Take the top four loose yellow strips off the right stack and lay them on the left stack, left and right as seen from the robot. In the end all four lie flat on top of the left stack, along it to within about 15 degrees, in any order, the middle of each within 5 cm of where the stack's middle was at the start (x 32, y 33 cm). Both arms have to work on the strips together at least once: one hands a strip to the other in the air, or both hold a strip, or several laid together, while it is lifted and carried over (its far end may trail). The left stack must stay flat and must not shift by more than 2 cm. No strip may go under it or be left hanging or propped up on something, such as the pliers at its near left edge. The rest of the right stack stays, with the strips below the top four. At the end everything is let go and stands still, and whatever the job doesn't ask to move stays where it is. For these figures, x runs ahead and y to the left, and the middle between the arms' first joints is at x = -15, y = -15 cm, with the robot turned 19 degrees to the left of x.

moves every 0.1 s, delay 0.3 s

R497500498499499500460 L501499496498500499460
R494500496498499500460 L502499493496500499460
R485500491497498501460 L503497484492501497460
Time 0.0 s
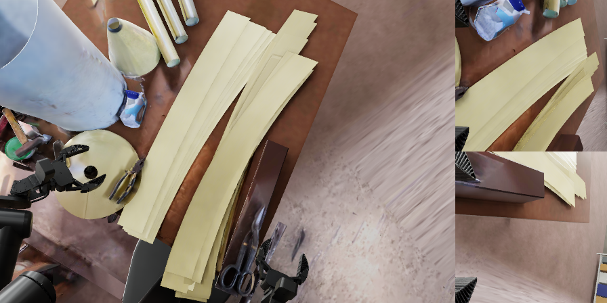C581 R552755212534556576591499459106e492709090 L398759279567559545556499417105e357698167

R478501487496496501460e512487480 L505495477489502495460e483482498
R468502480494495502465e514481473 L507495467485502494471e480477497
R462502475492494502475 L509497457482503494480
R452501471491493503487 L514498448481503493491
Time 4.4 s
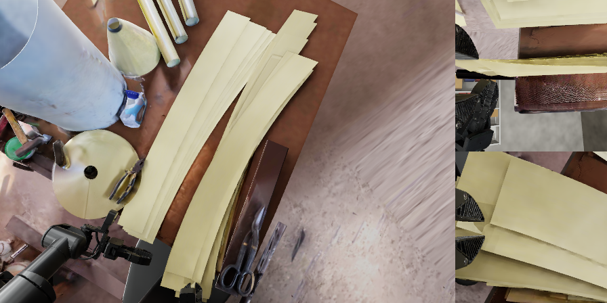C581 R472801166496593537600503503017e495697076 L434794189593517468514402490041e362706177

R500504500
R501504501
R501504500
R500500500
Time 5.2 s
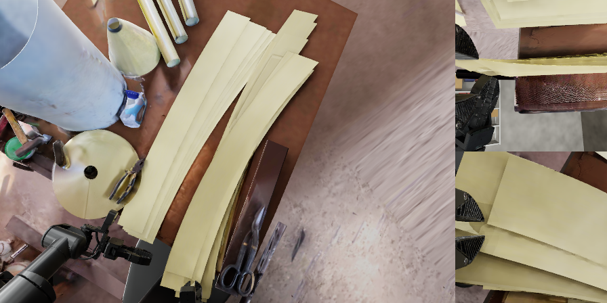C581 R471802167495592538600504503016e495698077 L434794189593517468514402490041e362706177

hold
R501500499
R500502499499499499500
R497503500
R495503503
R494503502
R494502501
R495501500
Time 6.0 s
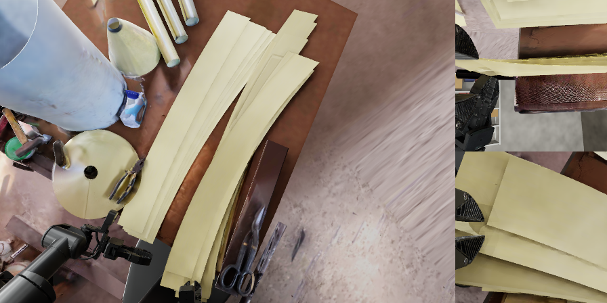C581 R471802167495593538600504504016e495699077 L434794189593517468514402490041e362706177

R497501500
R499502499
R500502499
R500502499
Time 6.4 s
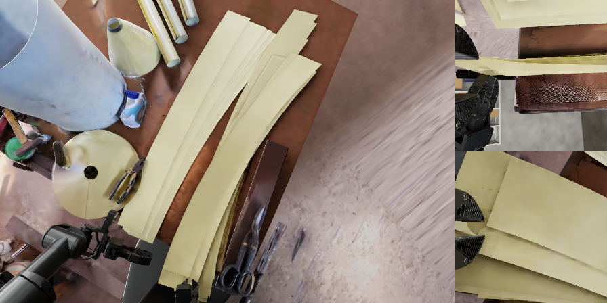C581 R469802168495592538600504504016e493699078 L434794189593517468514402490041e362706177

R500500500
hold
hold
hold
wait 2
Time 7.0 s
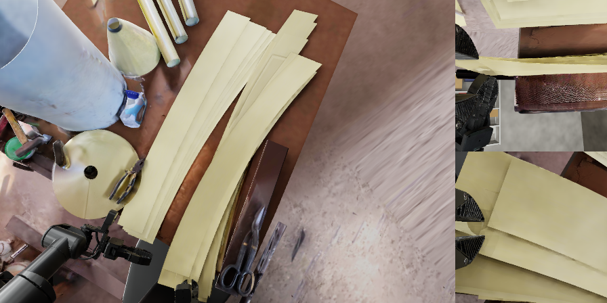C581 R468802168495593537600504504016e493699078 L434794189593517468514402490041e362706178

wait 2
R500496500 L504505498
R501491500 L508511497
R501479500503501503525 L521517493499499500500
R502471499506501506525 L532520490
R504465497511502512519 L541512487
R505462497515502516506 L542505487
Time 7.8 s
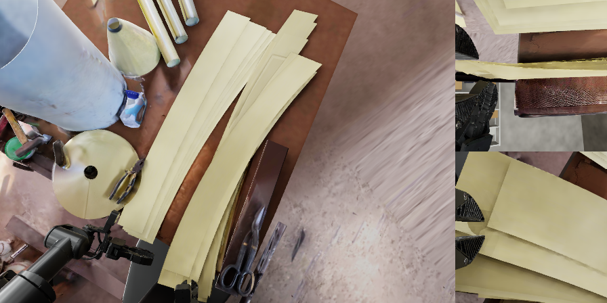C581 R468800168495592538600504504019e494698077 L436798189593517469515402489041e365708178

R511463493516503517500 L532500489
R513463493516503518500 L522499492e503502502
R518470491516503517500 L510498496500500500460e495499505
R521476491515502517500 L502495497500501500460
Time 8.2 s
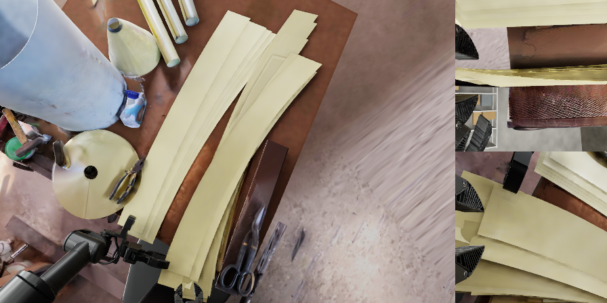C581 R469785169479581555597523503040e502686067 L450802184594517469515402490041e373712177

R518487491510502512500 L500494498500500500470
R515495494506501506500 L500493498500500499490
R506498496503500503500 L499497499500500500494
R503500498 L499498499500500500494e495498504
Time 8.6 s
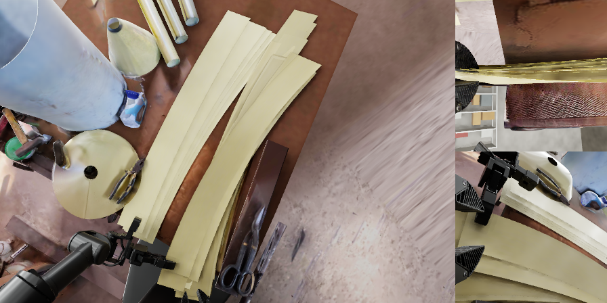C581 R475772168463559572588546507040e511674062 L454801183594517469515402490008e372712178

L499500499500500500495e496499504
hold
hold
R501498501500501503500 L499498499499500500495
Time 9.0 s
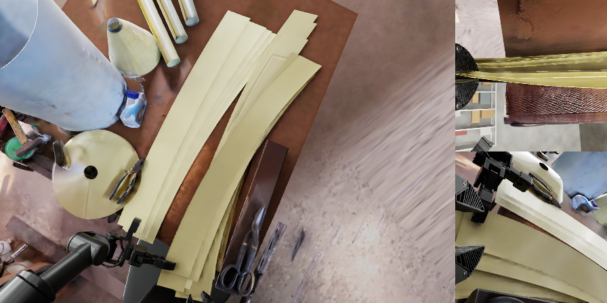C581 R477771167462554575587549509040e512673062 L455800183594517470514402490006e371711177

R503497503499501506500 L499496500497500500495
R507496508498502512500 L499489500496500499495
R510493513498502517500 L499484501496500498496
R514492520497502521500 L498476503495500497496
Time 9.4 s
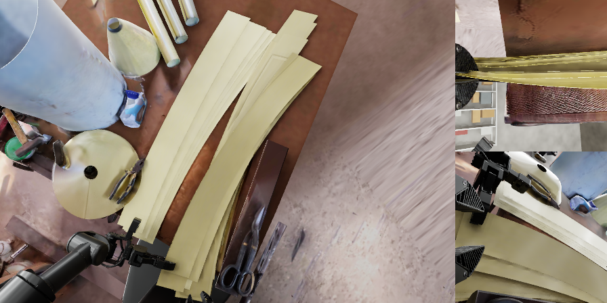C581 R477771167461553575585552508040e513674062 L454799182594516469514401491005e370711178

R516492523496503523500 L496471505494500496496e483492506
R517490531496504524500 L494467507493500496496e480489507
R516490534496503524500 L492464508493501496496
R512491539497503524500 L491461509493501497496
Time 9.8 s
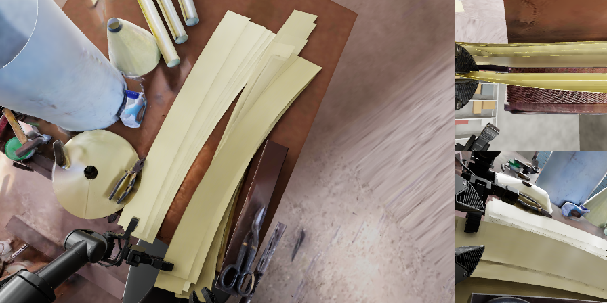C581 R480768172449544574567575501040e518678065 L453793183594513468512401497005e367709178

R508493540497504525500 L489462510494501498496
R500495540497504526500 L489462511494501499496
R498497540497504525500 L489463512495502500496
R493499537497503523500 L489465511496502500496
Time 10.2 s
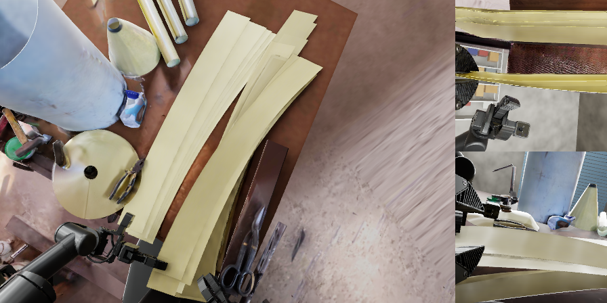C581 R484764185440528575535594493040e522690074 L450779187594506466509401506005e359705181

R492500532497503520500 L490468510496501501496
R491501525498502514500 L491473508497501501496
R492502520499501508500 L492478508498501500496
R494501514499501504500 L495485505
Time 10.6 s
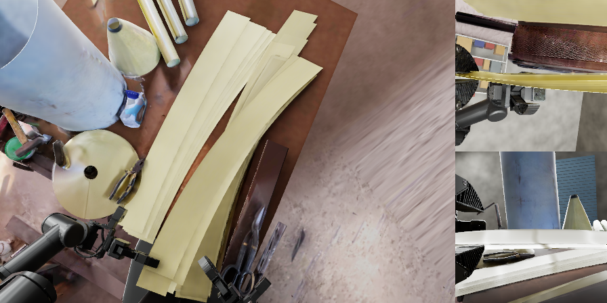C581 R482763199437510577499599487040e521703087 L446766192593505463510401512005e352699183

R496500509 L497489504498500500496
R498500504 L499492502
R499500502 L500495501
L501496499
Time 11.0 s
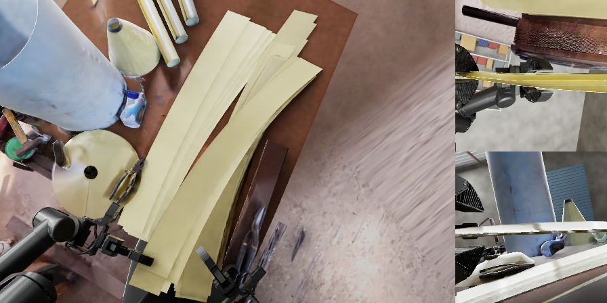C581 R479763206437505578489598485040e518708094 L443759194592506462512402514005e349696183

L501496499
L501496499
L501496499
L500498500
hold
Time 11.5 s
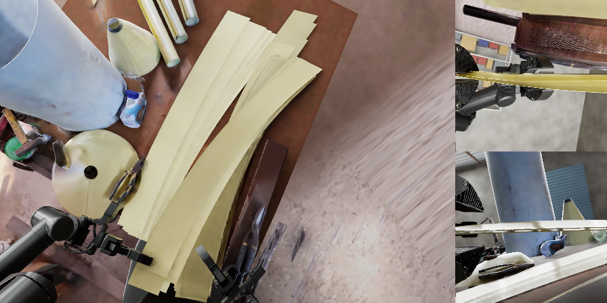C581 R479764207438505578488598485040e518709095 L443758195592506462513402514005e348695183

hold
hold
R493500509
R486501517
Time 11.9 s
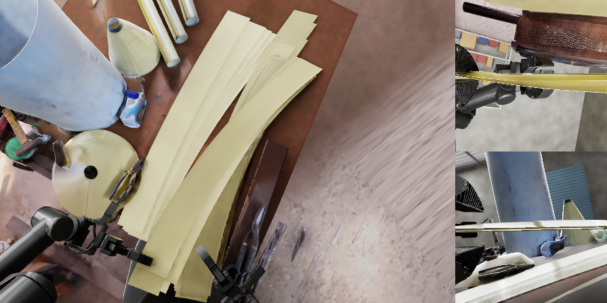C581 R479763207438504578488598485040e517709095 L443758195592505462512402515005e348695183

R477500528
R473501534
R478499528
R486500519
R495502509500500499461
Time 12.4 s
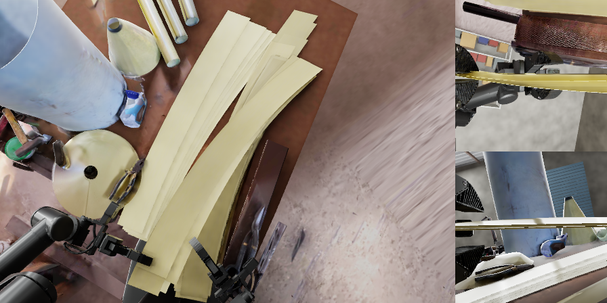C581 R472764215437505578488598484040e514712099 L443757195592505462512402515005e348695183

R499500504500500500461
R501500500500500500471
R501500500500500500491
hold
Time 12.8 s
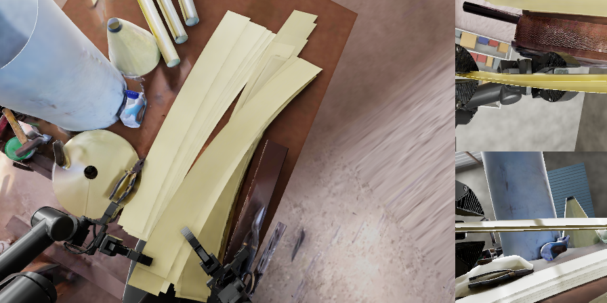C581 R467764221437504578488598485020e510715105 L443758195592505462512402515005e348695183

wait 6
R501499500501500499496 L500500500501501499496
R501497500502501498496 L500500500502501499496
R501495501504501497496 L500500500503500498496
R501492501505500497496 L500500500505500496496
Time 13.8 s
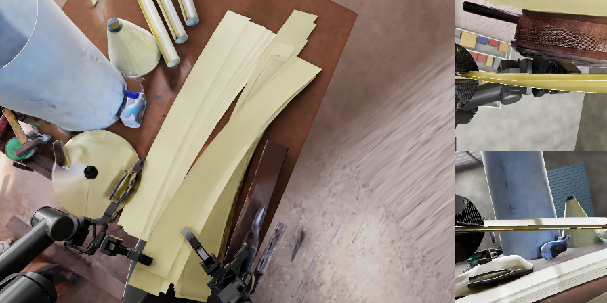C581 R467764221437505578488598485005e510715105 L443757195592505462511402515005e348695183

R501489503505500497496 L500500501506500496495
R501487504506500497495 L500500502506500496495
R500486508507499498495 L500500505505499497494
R499485512506499499494 L500501508504498498494
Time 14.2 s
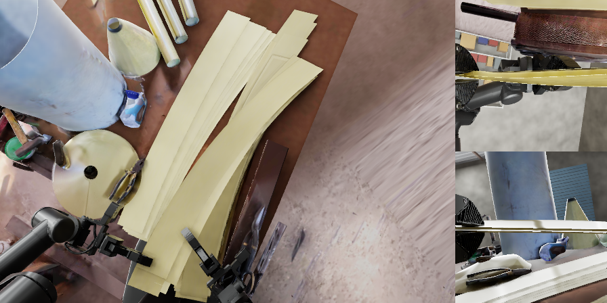C581 R467764221437505578493599488007e510715104 L443757194592503461508401511006e348695184

R497486518505497500494 L499502512503496499493
R495487522504496501493 L499503515502495500493
R494487528503495502493 L499502520501494501493
R493488531503495502493 L499502523501494501493
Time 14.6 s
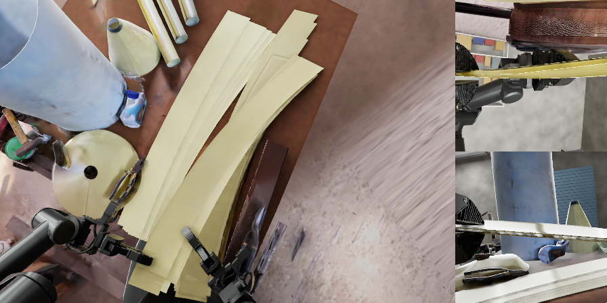C581 R467763222436505577497600491008e511715105 L443757196593501463504400507008e348695183

R492487534503494502493 L499503525502493501493
R492487535503494502493e513503543 L499503526501493501493
R492487535503493502493e514501545 L499502526501493500493
R491487535503493502493 L500502526501493501493
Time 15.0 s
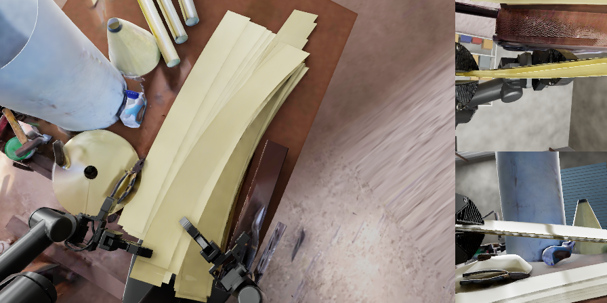C581 R465763231430505572498600491008e514718116 L443756203595501470503400507008e349695183

R491487535503493502493 L500502525501492501493
R490487534503493502493 L499502525501492500493
R491487531502494503493 L499502523501493500493
R492487529502495503493 L500501521501495501493
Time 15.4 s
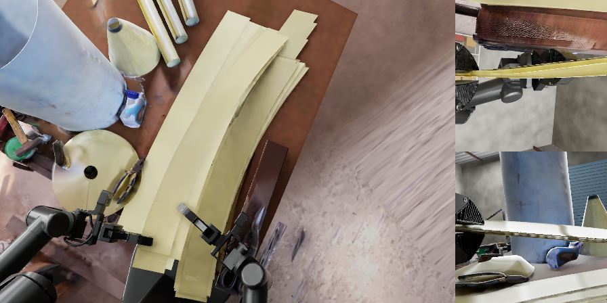C581 R463764242424505564499600490008e518718133 L443757212598502480503400508008e350697182

R493488524502496503493e507489535 L500502517500496501493
R493489520501497502493e507488531 L500502514499496501493
R494492513500498502493 L500502509498497502493
R495493510499498503493 L499502506498498502493
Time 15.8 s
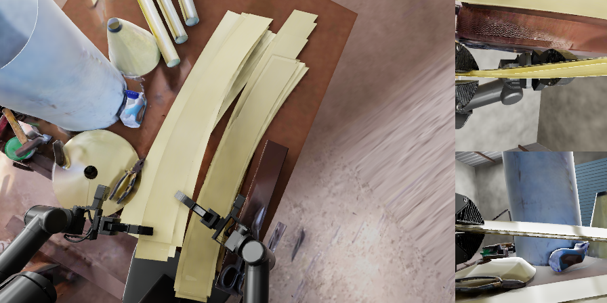C581 R460764252419505558498599489008e519715149 L443756220599502488503400509008e351698182

R496494507499499504494 L499501503497499501493
R497496505498500503494 L500500502497500501494
R497497504498501503494 L500500501497500501494
R497498503498500503495 L500500501497500501495
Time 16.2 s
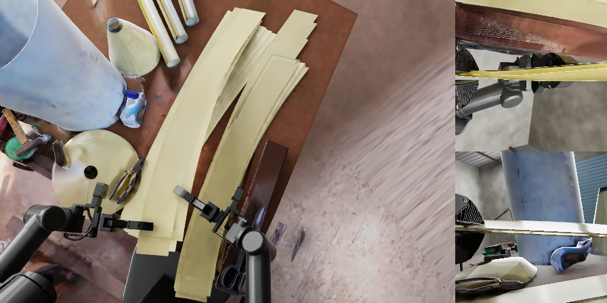C581 R459764255417505555497599486007e521712157 L443757223600503491504401513007e352699182

R497500503498500502495e504496507 L501499501497500501495
R498500503498500501496e505496506 L501499501497500500495
R498501501
R498502500
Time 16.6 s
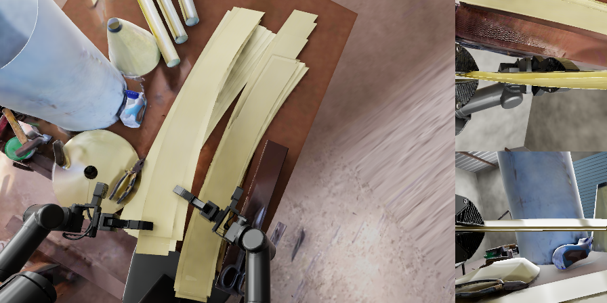C581 R459764255417505555493598482006e520711159 L443757223599505491507402517005e352699182

R498502499
R498501499
R498501500
R498501500
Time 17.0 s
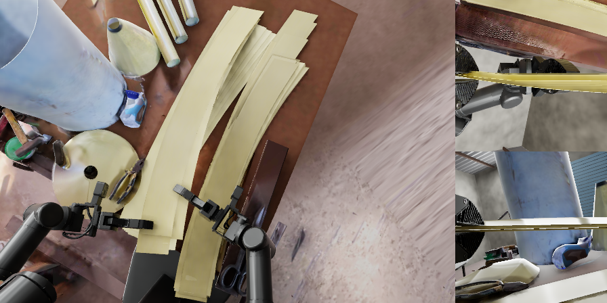C581 R459764256417505555493598481005e521710161 L443757224599505492507402519005e353700183

R498501499
R498501500
R498501500
hold
R498501500499500500536
R498501500499500500536
R499500499500500500529
R501500499500500500512 L499499501
R506500496 L496499502
R511500494 L493500502501501500496
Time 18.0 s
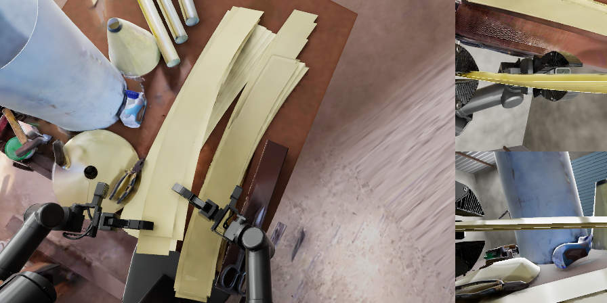C581 R458765256417505555493598480033e521710161 L443757223599505491506402520005e353700183

R516500490 L488501503
R519498488e518498489 L486501504501501501496
R524498485e521497486 L482505505501502501496
R525500481 L478508507
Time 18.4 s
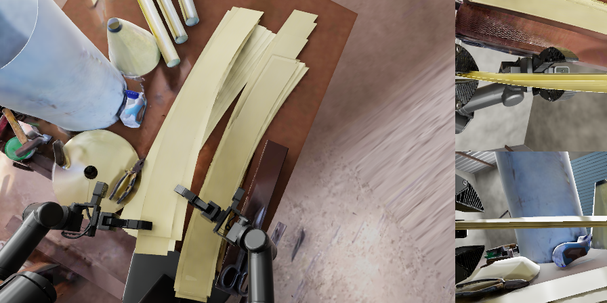C581 R461765254417505555493598480040e523711159 L441757223599504490506402519005e352699184

R525494482 L477517507503502501496
R525491482 L476524507504503501496
R521490486 L477531507505503502496
R517490488 L477536508506503503496
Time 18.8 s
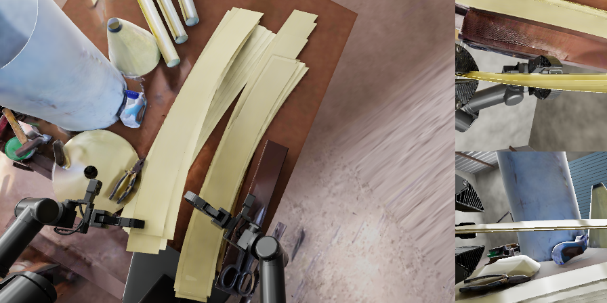C581 R470764248417505555493598480040e530710153 L434759224599504487507402518005e350697188

R511491492 L480538507506503503496
R507494494 L481539507507503504496
R503496497 L485537505507502504496
R501498498 L488535505507502505496
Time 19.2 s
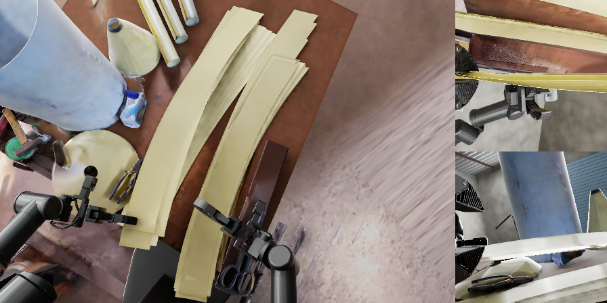C581 R478760243417505555493598480040e536709147 L425771226598507483509401511005e351699196

L492529504505501504496
L495522503504500504496
L499516502505501506523
L500513502506501509523
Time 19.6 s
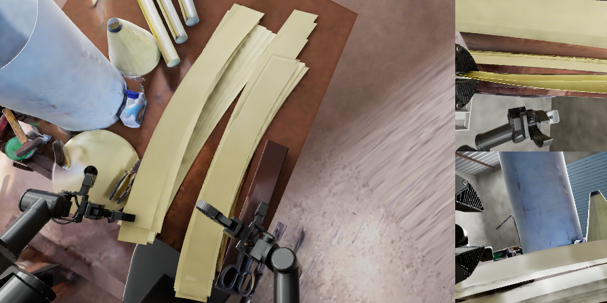C581 R479758242417505555493598481040e537709145 L419785228597514481515401502005e356703201

L502508502505501512539
L503506502505500514527
L502508503505500516517
L500510503505499517505
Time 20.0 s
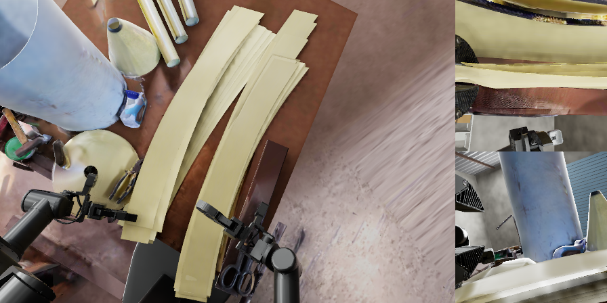C581 R479758242417505555493598480040e537709145 L419793227594526480526403496026e356703200

L500510503505500518500
L499509504505500518500
L495505505505500515500
L490505507505499514500
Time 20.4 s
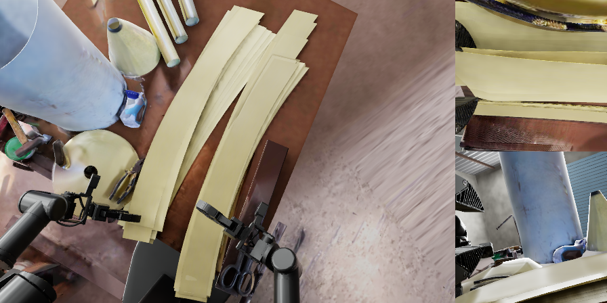C581 R479758242417505555493598480040e537709145 L420798227585550482549414491048e352700194

L483502508504499511500e500498488
L478499508503499509500
L475490509502499506500
L476481510502499503500
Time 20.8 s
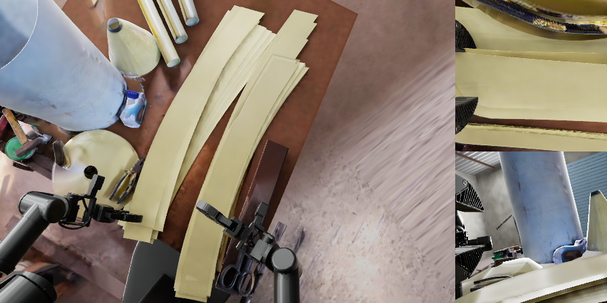C581 R479758242417505555493598480040e537709145 L418800227572567484566426487048e351699188

L476476509502500503500
L479471507
L484473507
L487478506
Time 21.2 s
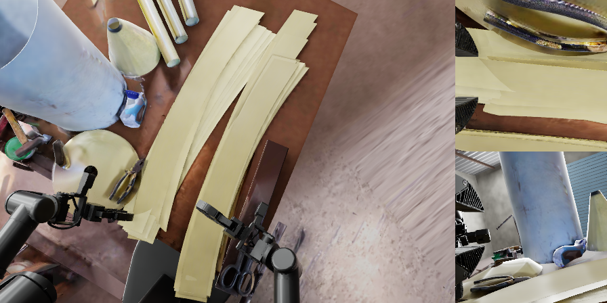C581 R479758242417505555493598480040e537709145 L410795229568572485571431486048e348696185

L492485505
L493491505
L495497504
L496500504e496495503
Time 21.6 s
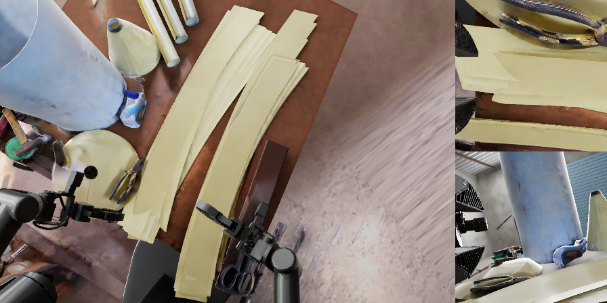C581 R479758242417505555493598480040e537709145 L406784230567572485571431486048e345691183

L497501504e496496503
L496502503
L497502503
L497502503
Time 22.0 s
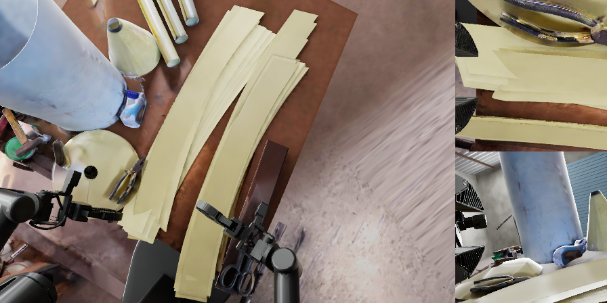C581 R479758242417505555493598480040e537709145 L405782230567572486571431485048e344689183

L497502503
L498501502
hold
hold
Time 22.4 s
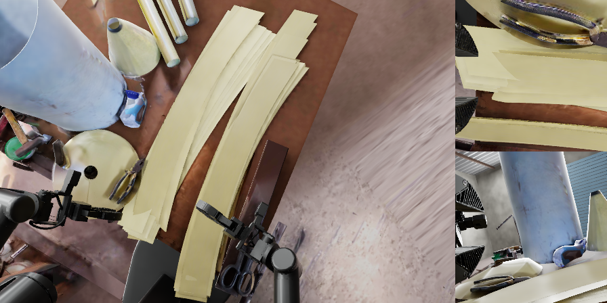C581 R479758242417505555493598480040e537709145 L405783231567573486571432485048e343689183

hold
hold
hold
hold
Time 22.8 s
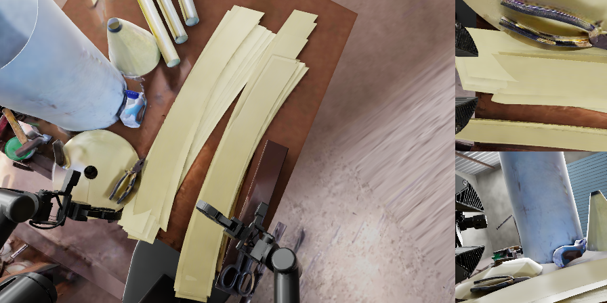C581 R479758242417505555493598480040e537709145 L405783231567573486572432485048e343689184

hold
hold
hold
hold
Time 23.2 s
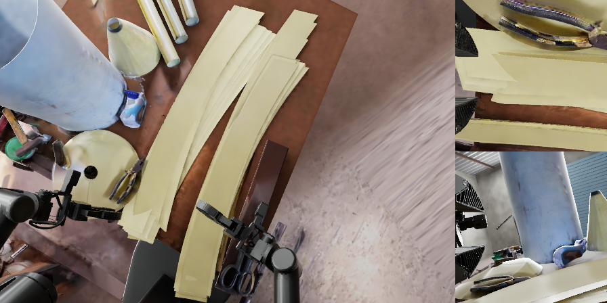C581 R479758242417505555493598480040e537709145 L405783231567573486572432485048e343689184

hold
hold
hold
